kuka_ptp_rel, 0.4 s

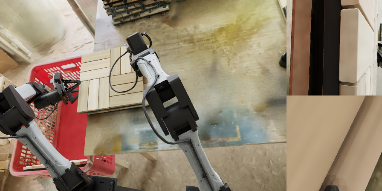R joints 30 136 107 -28 -2 -7, 502 65 42, 44 30 -84, 61 -79 4, 0. L joints 40 139 90 -55 72 21, 403 361 36, 55 -78 -30, 8 -30 95, 74. Camera -4 -213 857, 39 29 -88, 12 -96 -26

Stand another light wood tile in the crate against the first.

R: PTP_REL {A1 0.95, A2 0.97, A3 1.60, A4 -0.24, A5 -0.02, A6 -0.15}
L: PTP_REL {A1 0.05, A2 -0.12, A3 -0.30, A4 0.29, A5 0.04, A6 -0.01}
